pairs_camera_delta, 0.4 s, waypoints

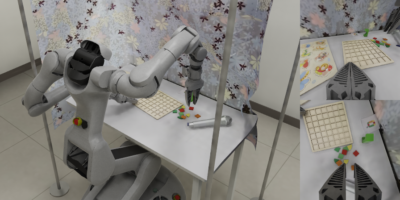R 235 17 2022, -2 80 60, 87 -28 40, 32. L -85 8 2137, 67 27 69, 53 48 -70, 0. Camera 1234, 0 -83 -56

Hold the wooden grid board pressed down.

R: position x=+2 y=+4 z=+17 rotation rx=+1.6 ry=+14.1 rz=+10.5 grip=+2 | L: position x=-1 y=+1 z=+2 rotation rx=+0.2 ry=+0.0 rz=-0.2
